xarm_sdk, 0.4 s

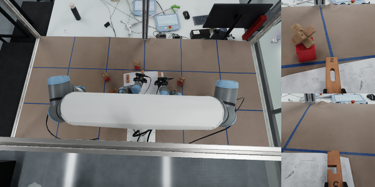R 472 -174 55, 74 4 -68, 6 -100 1, 27. L 486 16 66, 67 -13 -73, -18 -98 2, 27. Camera -181 -4 1635, 30 1 -95, 3 -100 -1
right.set_servo_cartesian([472.0, -173.5, 55.3, 178.8, -47.4, 4.5])
right.set_gripper_position(258)
left.set_servo_cartesian([485.6, 15.9, 66.1, 178.8, -43.4, -9.3])
left.set_gripper_position(263)

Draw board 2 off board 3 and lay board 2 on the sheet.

right.set_servo_cartesian([472.1, -173.6, 55.3, 178.8, -47.3, 4.5])
right.set_gripper_position(0)
left.set_servo_cartesian([461.9, 30.7, 56.0, 178.2, -43.3, -2.8])
left.set_gripper_position(4)
